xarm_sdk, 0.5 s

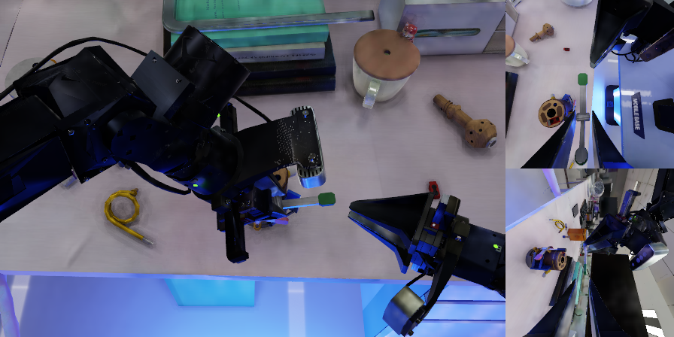R 216 -109 199, 43 90 -11, 3 11 99, 18. L 228 -17 199, 2 -60 -80, -100 -8 4, 18. Camera 6 3 682, 48 1 -88, 0 -100 -1
right.set_servo_cartesian([216.4, -109.2, 198.6, 96.6, 1.2, 154.5])
right.set_gripper_position(178)
left.set_servo_cartesian([227.8, -17.1, 199.1, 177.4, -36.6, -84.0])
left.set_gripper_position(174)

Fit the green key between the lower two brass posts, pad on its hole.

right.set_servo_cartesian([222.5, -94.4, 199.0, 96.4, 0.1, 154.5])
right.set_gripper_position(166)
left.set_servo_cartesian([227.8, -17.2, 199.2, 177.5, -36.6, -84.1])
left.set_gripper_position(108)
